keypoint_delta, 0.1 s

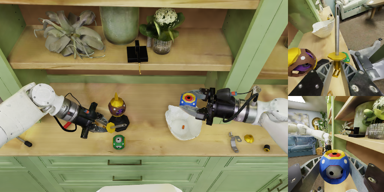R 152 595 479, -97 6 25, 25 -1 97, 54. L -134 793 495, 73 68 3, -18 23 -95, 14. Camera 909, 2 76 65, 100 -2 0

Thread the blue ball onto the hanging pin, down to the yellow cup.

R495497499502497505499497494 L526501494520477519512484493
